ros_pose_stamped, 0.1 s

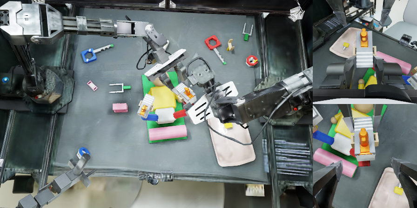R -79 -95 235, 40 30 -87, 60 -80 0, 70. L -28 -53 187, -61 -54 -58, -63 77 -5, 31. Camera -292 25 909, 28 0 -96, 5 -100 1
right_pose: {position: {x: -0.0792, y: -0.0952, z: 0.2351}, orientation: {x: -0.916, y: -0.307, z: -0.245, w: 0.083}}
right_gripper: {position: 0.0695}
left_pose: {position: {x: -0.0282, y: -0.0526, z: 0.1870}, orientation: {x: 0.288, y: -0.841, z: 0.176, w: 0.423}}
left_gripper: {position: 0.0310}

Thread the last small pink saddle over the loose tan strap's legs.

right_pose: {position: {x: -0.0792, y: -0.0952, z: 0.2351}, orientation: {x: -0.916, y: -0.307, z: -0.245, w: 0.084}}
right_gripper: {position: 0.0706}
left_pose: {position: {x: -0.0337, y: -0.0542, z: 0.1749}, orientation: {x: 0.290, y: -0.843, z: 0.165, w: 0.422}}
left_gripper: {position: 0.0000}
